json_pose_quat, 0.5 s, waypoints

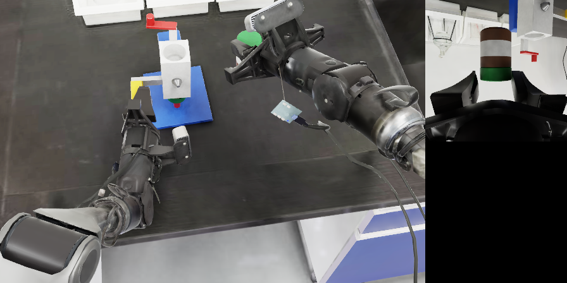R 535 -84 265, 84 36 -40, -40 92 0, 40. L 551 101 128, 98 -17 1, -1 1 100, 19. Camera 13 50 819, 52 -7 -85, -14 -99 0
{"right": {"position": [0.535, -0.084, 0.265], "rotation": [0.537, -0.170, 0.819, 0.110], "gripper": 0.040}, "left": {"position": [0.551, 0.101, 0.128], "rotation": [0.548, 0.535, 0.455, 0.455], "gripper": 0.019}}

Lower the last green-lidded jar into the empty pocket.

{"right": {"position": [0.535, -0.083, 0.265], "rotation": [0.537, -0.170, 0.819, 0.109], "gripper": 0.000}, "left": {"position": [0.551, 0.104, 0.124], "rotation": [0.542, 0.538, 0.461, 0.453], "gripper": 0.018}}
